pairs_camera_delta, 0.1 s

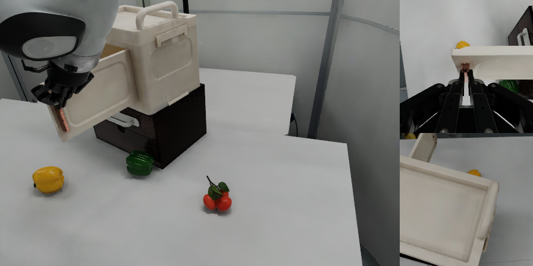R -311 -68 668, -49 44 75, 58 -48 66, 9. Camera 662, -5 -83 -56

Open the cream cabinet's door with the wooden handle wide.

position x=+3 y=+0 z=+2 rotation rx=-0.1 ry=+0.9 rz=+0.3 grip=-9
